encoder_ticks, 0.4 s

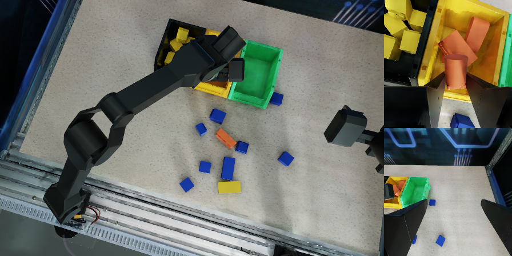R joints 0 70 74 -45 -1 0, 352 -302 289, 75 3 -66, 2 -100 -2, 86. L joints -35 132 114 -49 -11 -45, 462 25 76, 41 -6 -91, 19 -97 15, 27. Camera 150 0 750, 19 5 -98, 26 -97 0
2051,2846,2890,1537,2033,2049,86,1652,3555,3351,1485,1926,1533,27

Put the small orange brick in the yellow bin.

2051,2846,2890,1537,2033,2049,86,1652,3555,3349,1486,1928,1533,40
